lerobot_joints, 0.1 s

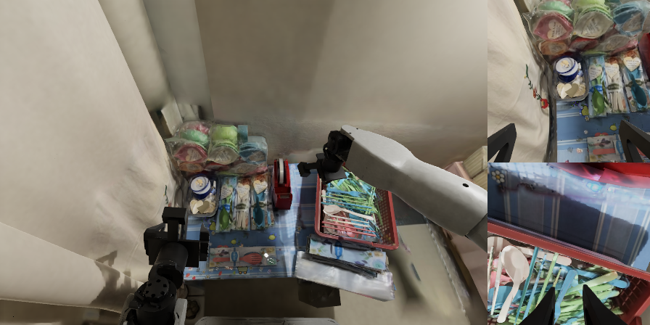R joints -42 -40 64 83 28 -28 77, 585 -201 160, 0 0 -100, 99 16 0, 23. L joints -40 5 -3 -143 -3 49 -4, 353 218 329, 81 5 -58, -2 -99 -12, 88. Torso joints -574. Base. Camera 158 60 889, 56 2 -83, 1 -100 -2
{"right_j1.pos": -42.3, "right_j2.pos": -40.2, "right_j3.pos": 63.8, "right_j4.pos": 82.7, "right_j5.pos": 28.0, "right_j6.pos": -27.9, "right_j7.pos": 76.6, "right_grip.pos": 25, "left_j1.pos": -39.7, "left_j2.pos": 4.7, "left_j3.pos": -3.1, "left_j4.pos": -143.2, "left_j5.pos": -3.4, "left_j6.pos": 49.3, "left_j7.pos": -4.0, "left_grip.pos": 98, "t1.pos": -574.2, "forward.pos": 0.0, "left.pos": 0.0, "turn_left.pos": 0.0}

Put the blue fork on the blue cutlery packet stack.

{"right_j1.pos": -41.5, "right_j2.pos": -41.3, "right_j3.pos": 61.9, "right_j4.pos": 82.3, "right_j5.pos": 26.5, "right_j6.pos": -31.2, "right_j7.pos": 75.9, "right_grip.pos": 27, "left_j1.pos": -39.7, "left_j2.pos": 4.7, "left_j3.pos": -3.1, "left_j4.pos": -143.2, "left_j5.pos": -3.4, "left_j6.pos": 49.3, "left_j7.pos": -4.0, "left_grip.pos": 98, "t1.pos": -574.2, "forward.pos": 0.0, "left.pos": 0.0, "turn_left.pos": 0.0}
